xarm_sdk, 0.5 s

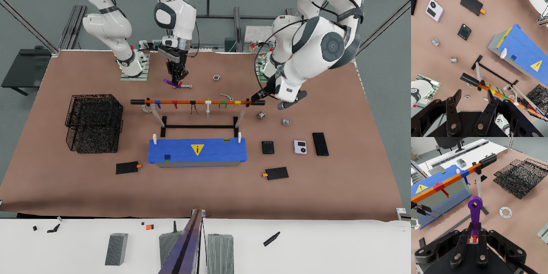R 307 -141 288, 50 -26 -82, -59 -80 -11, 18. L 456 269 392, -18 -22 -96, 55 -83 9, 70. Camera 868 27 1050, -31 0 -95, -1 100 0
right.set_servo_cartesian([306.7, -141.3, 288.3, -172.6, -33.8, -40.6])
right.set_gripper_position(178)
left.set_servo_cartesian([456.4, 268.7, 391.9, 174.8, 15.3, 31.8])
left.set_gripper_position(681)

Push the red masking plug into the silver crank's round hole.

right.set_servo_cartesian([299.4, -139.2, 300.3, -172.3, -28.4, -54.7])
right.set_gripper_position(0)
left.set_servo_cartesian([412.4, 203.3, 384.9, 173.7, 19.2, 43.1])
left.set_gripper_position(423)
